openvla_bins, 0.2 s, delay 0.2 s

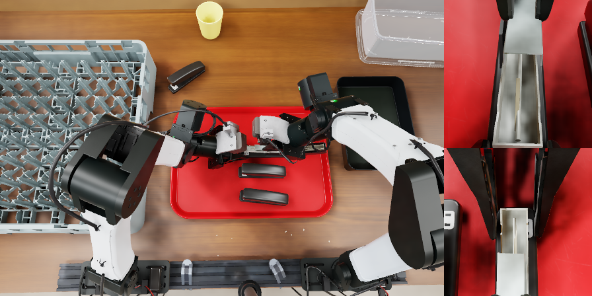R 113 -4 757, -56 26 78, 2 -94 33, 11. L 57 10 805, 89 14 44, 1 95 -32, 29. Camera 785, 0 -31 -95

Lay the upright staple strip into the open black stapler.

125 127 130 129 127 126 12 128 128 128 128 128 128 0
